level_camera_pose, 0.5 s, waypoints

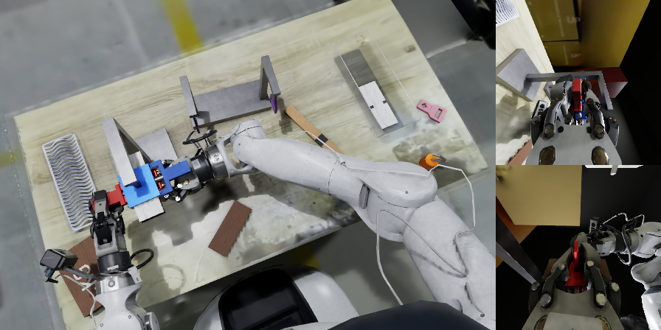R -213 748 147, -91 -2 -40, 40 3 -91, 13. L -279 699 127, -28 -1 96, 4 -100 0, 13. Camera 908, 0 96 26, 100 0 0
R447687287409498460540503409013 L430675282472499596504400500013

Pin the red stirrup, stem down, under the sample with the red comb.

R446687286409498459541503409000 L430675281473500596504400501000
